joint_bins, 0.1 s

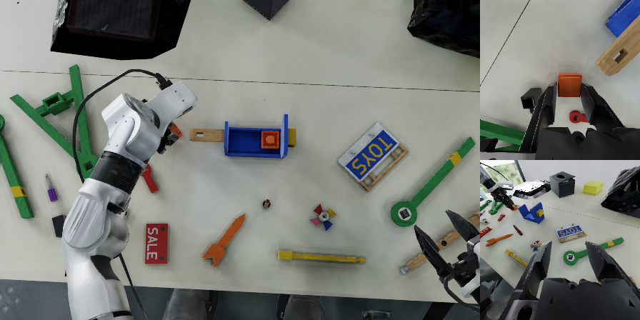R joints 17 -49 -46 -21 42 40 54, 242 -272 137, 79 48 -40, 50 -87 -5, 52. L joints -78 40 -58 46 -18 55 -59, 382 171 36, 19 -19 -96, -72 -69 -1, 31. Camera 145 19 834, 24 2 -97, 10 -100 0

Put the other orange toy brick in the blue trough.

114 124 146 135 131 127 137 149 132 144 128 114 127 111 119 0
